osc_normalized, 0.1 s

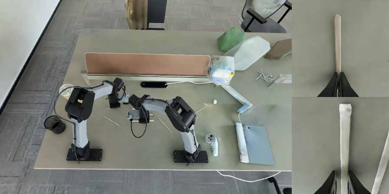R 227 -30 13, -2 -1 -100, 100 4 -2, 18. L 329 167 13, 0 1 -100, -97 -24 0, 4. Camera -180 -26 992, 52 -1 -86, 1 -100 2

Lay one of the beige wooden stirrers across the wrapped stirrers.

[-0.003, -0.001, 0.018, 0.000, 0.000, 0.000, 0.53, 0.005, -0.005, 0.028, 0.000, 0.000, 0.000, 1.00]
